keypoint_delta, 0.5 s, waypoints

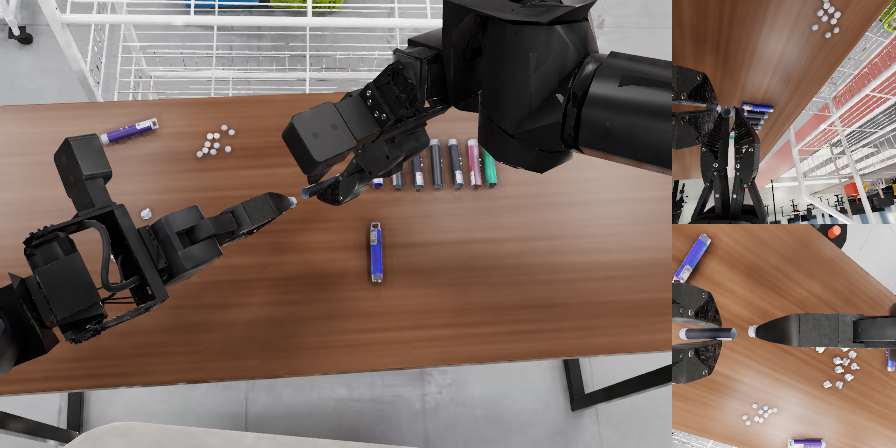R 21 777 327, -38 92 -6, -52 -16 84, 13. L -24 759 294, 69 50 51, 54 -84 9, 2. Camera 901, 5 94 34, 100 -5 0

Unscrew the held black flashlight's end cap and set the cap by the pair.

R512514515527510533531512502 L448505503482536486482525487
